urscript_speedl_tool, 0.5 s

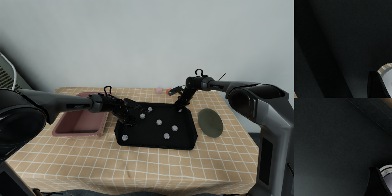R 206 513 453, -8 99 13, 83 -1 56, 31. L -92 505 339, 15 95 26, 87 0 -49, 29. Camera 534, 0 68 73, 100 0 0

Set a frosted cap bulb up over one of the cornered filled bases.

speedl(in_tool([0.010, -0.029, -0.068, -0.01, 0.06, 0.02]), a=5) # right
rq_move(161) # right
speedl(in_tool([-0.033, 0.013, -0.057, -0.01, -0.15, -0.32]), a=5) # left
rq_move(194) # left
